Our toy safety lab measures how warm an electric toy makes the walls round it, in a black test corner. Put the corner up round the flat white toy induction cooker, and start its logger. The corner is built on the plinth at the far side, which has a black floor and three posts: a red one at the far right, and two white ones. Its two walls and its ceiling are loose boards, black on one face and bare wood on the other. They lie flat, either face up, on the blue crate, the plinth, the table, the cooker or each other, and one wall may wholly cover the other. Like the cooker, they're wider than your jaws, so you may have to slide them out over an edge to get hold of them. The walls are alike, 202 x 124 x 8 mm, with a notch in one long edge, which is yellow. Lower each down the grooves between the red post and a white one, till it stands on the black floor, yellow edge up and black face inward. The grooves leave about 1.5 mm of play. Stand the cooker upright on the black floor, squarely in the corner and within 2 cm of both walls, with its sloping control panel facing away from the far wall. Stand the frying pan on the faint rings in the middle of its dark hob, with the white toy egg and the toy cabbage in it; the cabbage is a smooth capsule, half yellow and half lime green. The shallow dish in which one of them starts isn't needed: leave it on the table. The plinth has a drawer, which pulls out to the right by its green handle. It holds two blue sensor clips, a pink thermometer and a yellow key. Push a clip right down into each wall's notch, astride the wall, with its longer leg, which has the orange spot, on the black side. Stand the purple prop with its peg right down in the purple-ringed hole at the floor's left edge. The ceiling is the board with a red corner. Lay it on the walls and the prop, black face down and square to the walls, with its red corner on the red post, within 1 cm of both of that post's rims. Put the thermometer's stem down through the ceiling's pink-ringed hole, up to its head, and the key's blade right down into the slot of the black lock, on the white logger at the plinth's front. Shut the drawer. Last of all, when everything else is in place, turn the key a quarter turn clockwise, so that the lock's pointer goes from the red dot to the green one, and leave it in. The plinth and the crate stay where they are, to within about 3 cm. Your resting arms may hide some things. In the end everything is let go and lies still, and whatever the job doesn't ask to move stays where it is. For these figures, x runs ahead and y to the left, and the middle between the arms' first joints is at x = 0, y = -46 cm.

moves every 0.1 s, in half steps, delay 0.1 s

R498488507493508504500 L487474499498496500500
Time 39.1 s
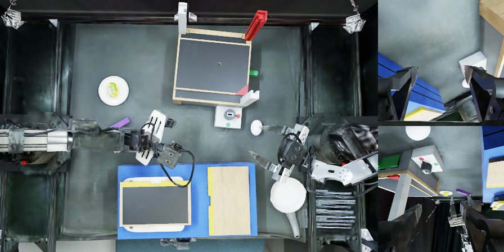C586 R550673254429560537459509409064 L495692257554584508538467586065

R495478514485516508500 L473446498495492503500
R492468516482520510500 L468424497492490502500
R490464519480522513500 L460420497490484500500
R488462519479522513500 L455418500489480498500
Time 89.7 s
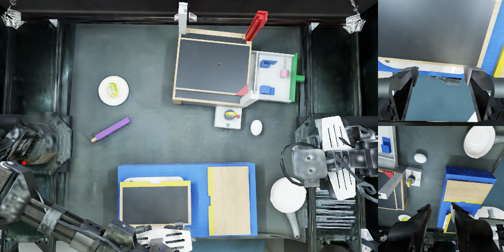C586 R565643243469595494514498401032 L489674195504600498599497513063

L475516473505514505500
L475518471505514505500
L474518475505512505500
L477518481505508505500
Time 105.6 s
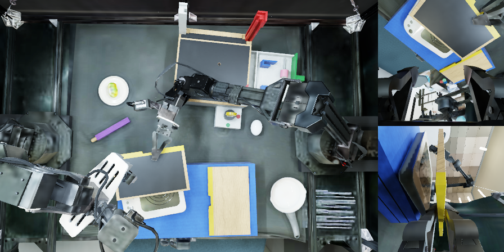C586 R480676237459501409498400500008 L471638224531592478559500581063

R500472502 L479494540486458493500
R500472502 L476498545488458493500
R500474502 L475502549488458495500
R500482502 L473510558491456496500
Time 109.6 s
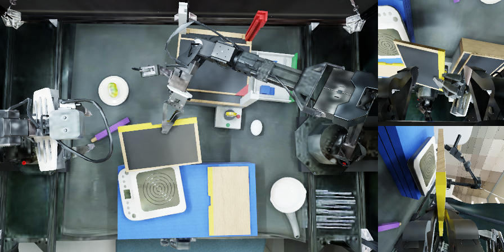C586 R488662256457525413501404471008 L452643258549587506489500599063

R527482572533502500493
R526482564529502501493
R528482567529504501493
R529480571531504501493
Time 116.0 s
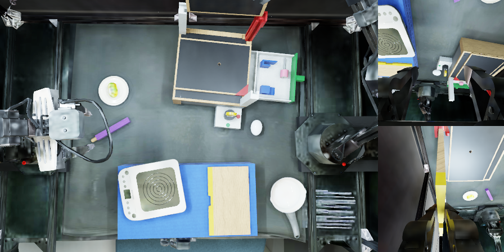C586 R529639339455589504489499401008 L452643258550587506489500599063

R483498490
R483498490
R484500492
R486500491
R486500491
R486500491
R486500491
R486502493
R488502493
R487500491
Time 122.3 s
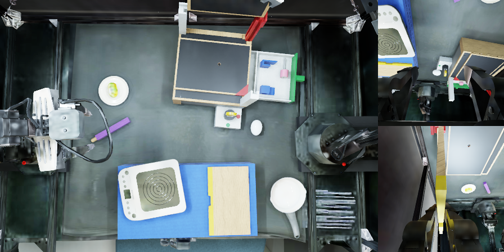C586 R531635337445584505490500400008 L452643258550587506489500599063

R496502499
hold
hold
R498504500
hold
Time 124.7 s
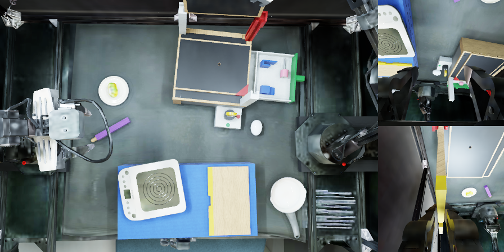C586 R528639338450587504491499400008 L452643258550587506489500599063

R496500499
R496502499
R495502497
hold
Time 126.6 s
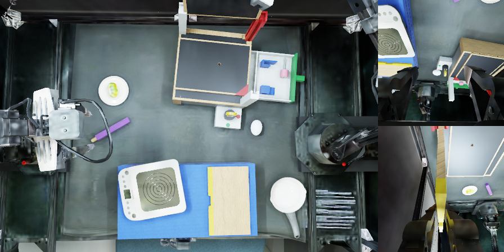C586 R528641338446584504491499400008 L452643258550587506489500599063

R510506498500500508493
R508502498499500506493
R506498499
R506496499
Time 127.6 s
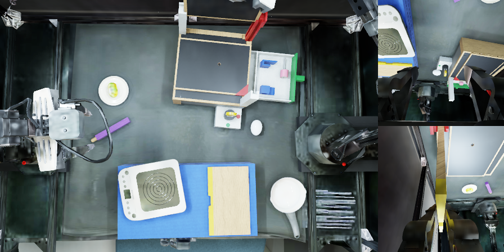C586 R528643338443582504491498400008 L452643258550587506489500599063

R504494499
R504496499
R504498499
hold
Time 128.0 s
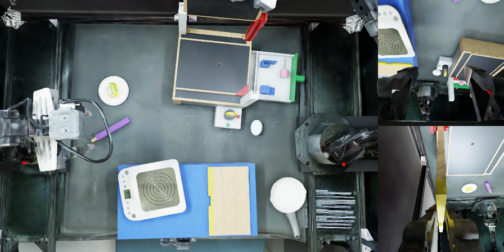C586 R529642338442581504491499400008 L452643258550587506489500599063

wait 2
R502510500500500502493
R504520499
R502528500501500504493
R500532500499500504493
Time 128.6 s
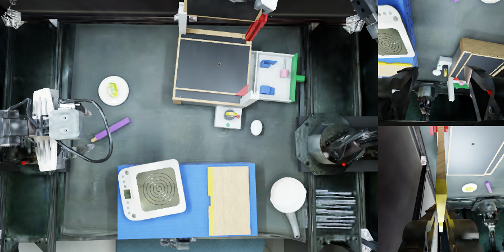C586 R529643338441580505491500400008 L452643258550587506489500599063

R500550500
R500568500
R498582499
R498580500
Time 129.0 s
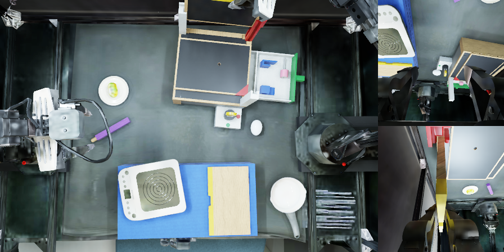C586 R529651338439579505491500400008 L452643258550587506489500599063

R498560500
R498552499
R498552500
R498554500
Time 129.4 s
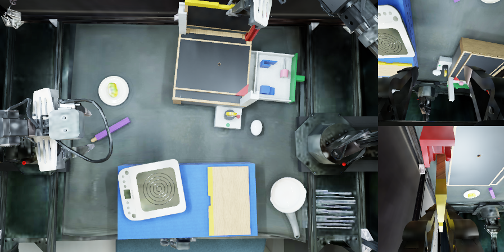C586 R529659338439579506491500400008 L452643258550587506489500599063

R498552499
R498546500
R498544500
R498542500
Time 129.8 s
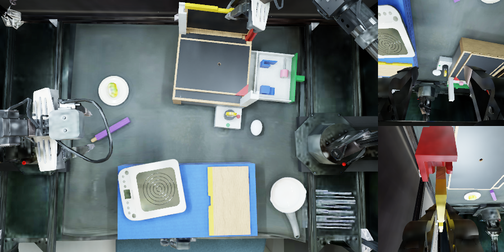C586 R529663338438578506491501400008 L452643258550587506489500599063

R498540499
R498536499
R498536499
R498538499
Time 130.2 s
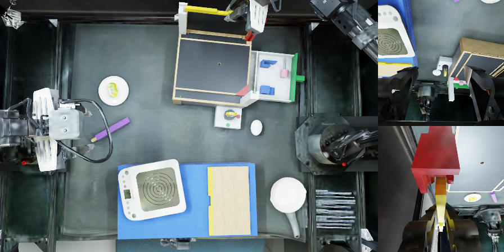C586 R529666338438578506491500400008 L452643258550587506489500599063

R498534499
R498528500
R498524500
R498522500
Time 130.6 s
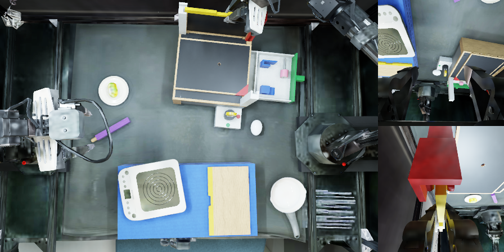C586 R529667338438578506491500400008 L452643258550587506489500599063

R498522500
R498522500
R500516498
R500510500
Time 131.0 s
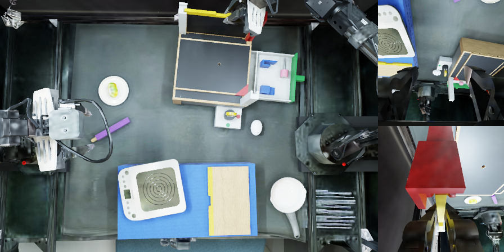C586 R529669338439579505491499400008 L452643258550587506489500599063

R500506498
R500506498
R502506500
R502506500
R501506498
R501504498
R500504500
R500504500
R500504500
R500504500
R500504498
R500504498
R500504500500500500523
R500504498500500500523
R500500500500500500518
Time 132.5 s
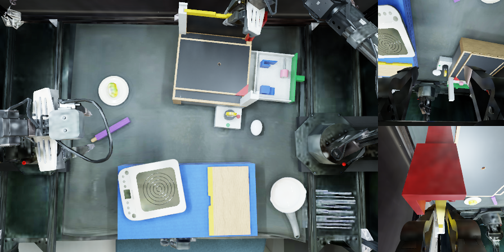C586 R529671337440580504491499400019 L452643258550587506489500599063

R501492506
R504492507
R503492505
R503492505
R507468502
R513444503
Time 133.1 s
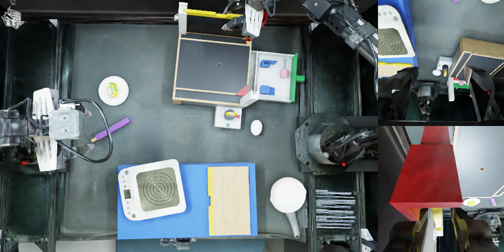C586 R529671337440580503492498400030 L452643258550587506489500599063

R520424506
R520416506
R525400492508502498500
R527384477513504493500
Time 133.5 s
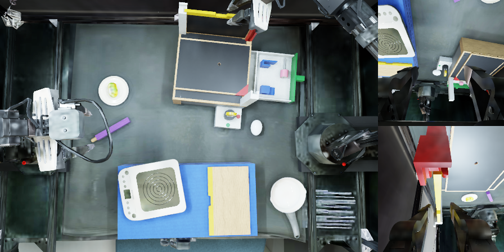C586 R531661336440580503492498400030 L452643258550587506489500599063

R537416456513504485500
R541458441511502477500
R540490437507502476500
R539524439502502473535
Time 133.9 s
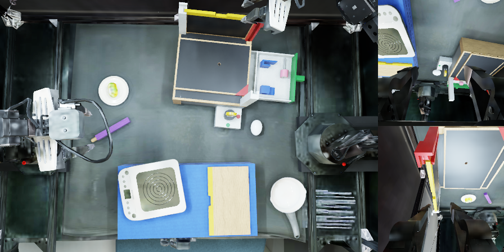C586 R538649330448585510489505401030 L452643258550587506489500599063

R541546447499502471535
R539556449497502470522
R538564454495500470505
R537568456493500471500
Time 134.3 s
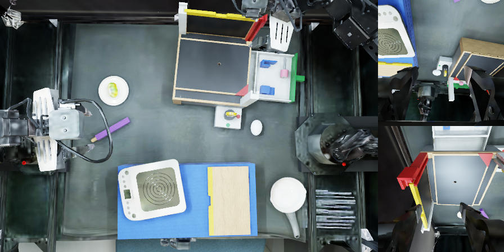C586 R545656321463592510489506401063 L452643258550587506489500599063

R538570460493500471500
R538572462491500471500
R536574463491498471500
R533572467492498473500
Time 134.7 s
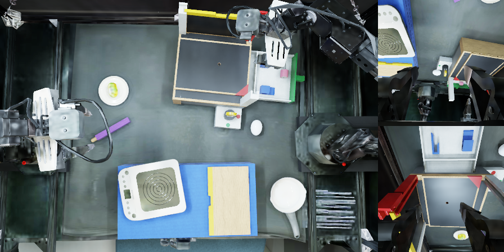C586 R551667315477597506489504401064 L452643258550587506489500599063

R525558477493498481500
R517552484494500485500
R513550487497500488500
R511548487497500488500
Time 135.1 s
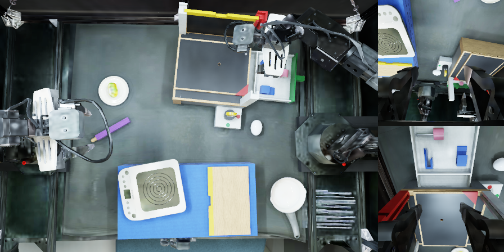C586 R556677311488599502490501401064 L452643258550587506489500599063

R510542489498498490500
R508536492496498493500
R506530492496500493500
R506528492498500492500
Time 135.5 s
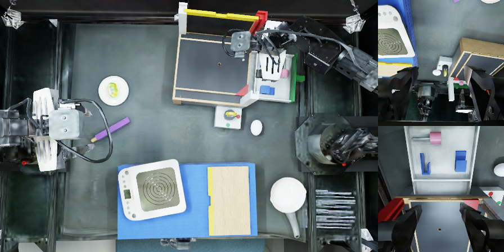C586 R557682309492600501490500401064 L452643258550587506489500599063

R506526492499498494500
R506528492497498495500
R506526492497500495500
R505520495499500494500
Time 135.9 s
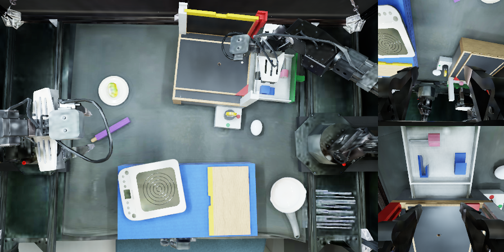C586 R558685309494600501490500401064 L452643258550587506489500599063

R503514495
R501512496
R501510496
R503510495
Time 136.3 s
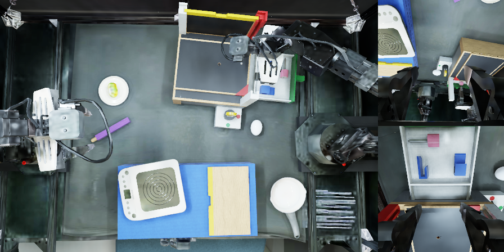C586 R558686308495600501490500401064 L452643258550587506489500599063

R503508497
R501506498
hold
hold
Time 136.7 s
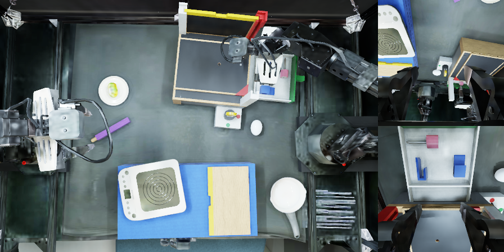C586 R559687308496600500490500401064 L452643258550587506489500599063

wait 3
R498510500
R496524501
R496528499
R496524499
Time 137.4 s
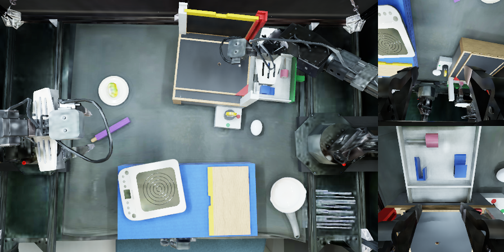C586 R558690308496600500490500401064 L452643258550587506489500599063

R498514500
R498508500
hold
hold
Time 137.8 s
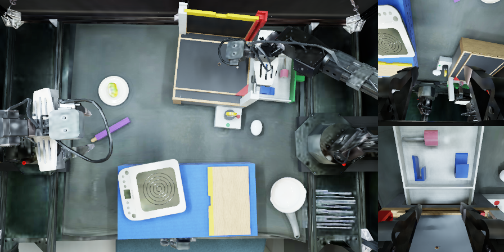C586 R558692308496600500490500401064 L452643258550587506489500599063

R488500501
R476500502
R466500502
R462496505
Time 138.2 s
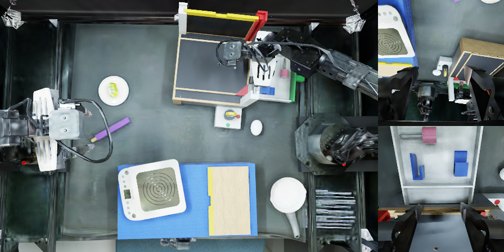C586 R556693308497600499490499401064 L452643258550587506489500599063

R461494509
R453494509
R453494509502500508500
R445492509505500511500
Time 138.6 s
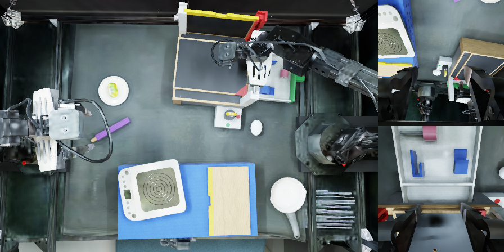C586 R555693308501600498491498400065 L452643258550587506489500599063

R436492509505502513500
R432492510505502513500
R432492508508502515500
R455494502504496507500
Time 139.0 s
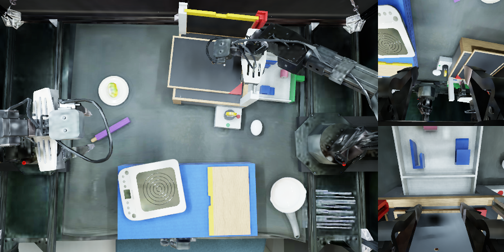C586 R549693309499600499489498401064 L452643258550587506489500599063

R470494505
R472494505
R472494505
R480496501
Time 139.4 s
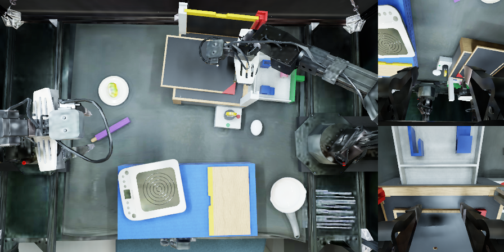C586 R545693309497600499490499401064 L452643258550587506489500599063

R486494501
R490494500
R488494501
R490494500
R490494500
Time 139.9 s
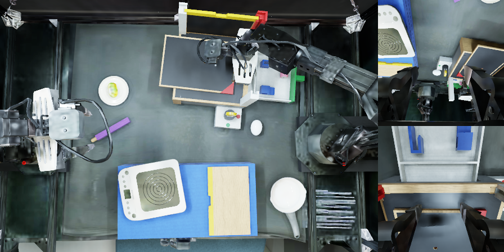C586 R544693309497600499490499401064 L452643258550587506489500599063

R492494500
R494494501
R497496503
R499496504
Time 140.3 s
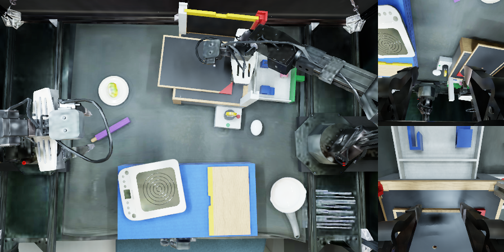C586 R543693309497600499490499400064 L452643258550587506489500599063

hold
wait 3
R508474500
R516446498
R518408506501502504500
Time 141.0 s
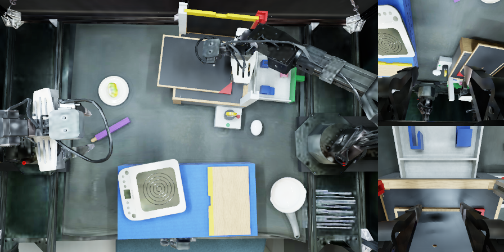C586 R543691309497600499491499400064 L452643258550587506489500599063

R516384515503502505500
R542414523506506509472
R567452521509506510472
R561484516506506509482
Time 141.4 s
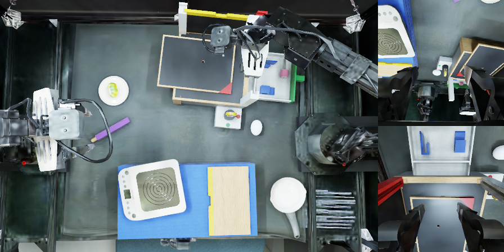C586 R547676311493600502490501401047 L452643258550587506489500599063

R556518493502504501500
R551544473
R553554463497500495500
R554560458496498493500
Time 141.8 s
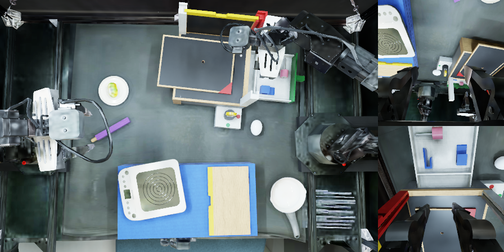C586 R555678310491599504488503401036 L452643258550587506489500599063

R553560454496498491500
R547556456496498491500
R535542467496498493500
R524540470497498495500
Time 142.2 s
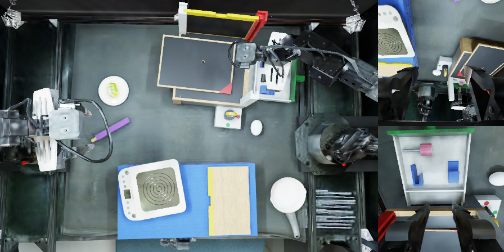C586 R563687303494600502488501401036 L452643258550587506489500599063

R520538473497498495500
R518536473497498495500
R517532477497500495500
R516528480
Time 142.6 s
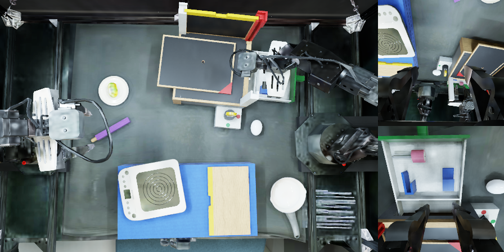C586 R565692300496600501489500401036 L452643258550587506489500599063

R514526482499498494500
R514524482499498494500
R512524483497498495500
R514524482497500495500
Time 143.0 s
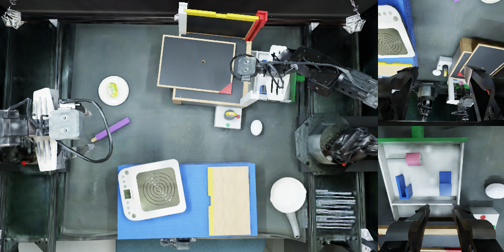C586 R566695298497600501490501401036 L452643258550587506489500599063

R513524485497500495500
R511520487
R512516489
R512514489
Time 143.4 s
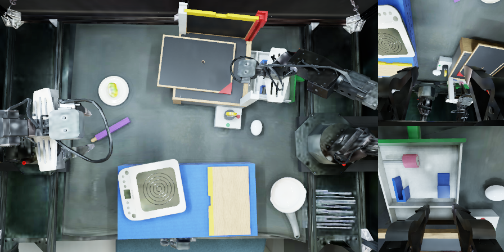C586 R567696297497600501489501401036 L452643258550587506489500599063

R510514489
R510512491
R510512491
R508510492
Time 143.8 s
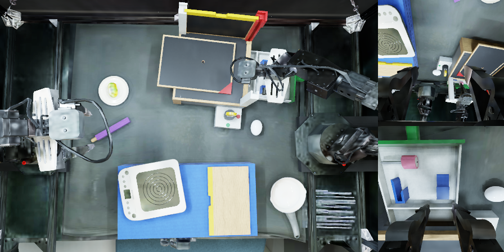C586 R567697297498600500489500401036 L452643258550587506489500599063

R505506495
R501502498
hold
hold
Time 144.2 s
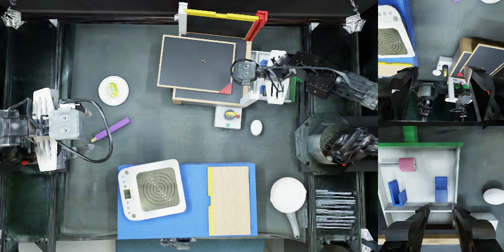C586 R568698296499600500489499401036 L452643258550587506489500599063

hold
R500514500
R500526500
R498530500
R498524500
R498520500
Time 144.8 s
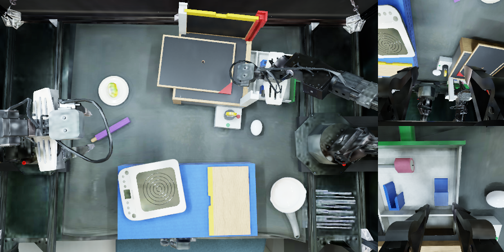C586 R568701296499600499489499401036 L452643258550587506489500599063

R500518500
R500516500
R500512500
R500512500
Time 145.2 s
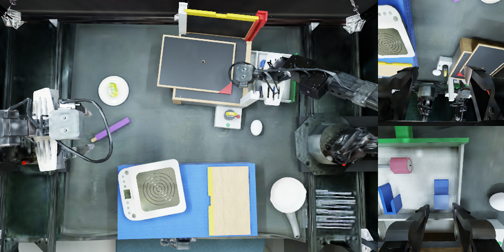C586 R568705296499600499489499401036 L452643258550587506489500599063

R500514500
R500510500
R500504500
hold
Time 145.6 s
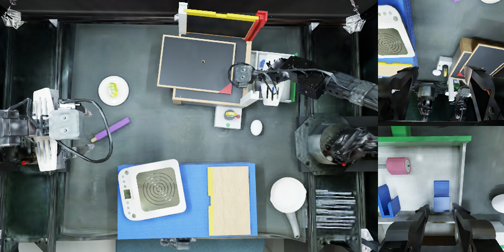C586 R568706296499600500489499401036 L452643258550587506489500599063

hold
R500500500500498500464
R500500498500498500464
R500500498500500500476
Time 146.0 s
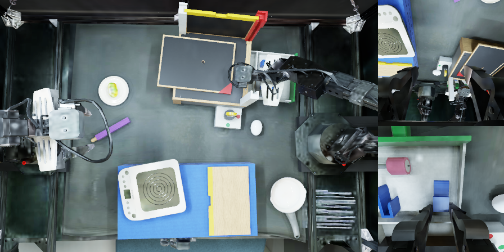C586 R568706296499600500489499401026 L452643258550587506489500599063

R500500498500500500476
R500500498500498500476
R500484500
R500466500
R498450500
R493440506
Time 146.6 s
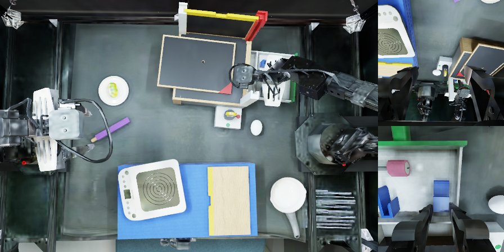C586 R569704295501600498490498401026 L452643258550587506489500599063

R492456508
R492474510
R492484510
R492486508
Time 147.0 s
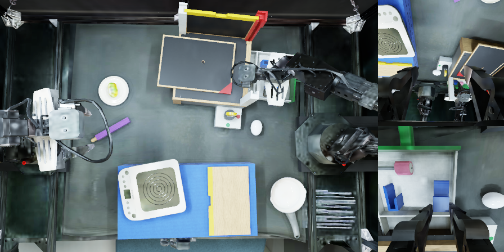C586 R569700295501600498490498401026 L452643258550587506489500599063

R490486511
R490488511
R494492508
R497494505
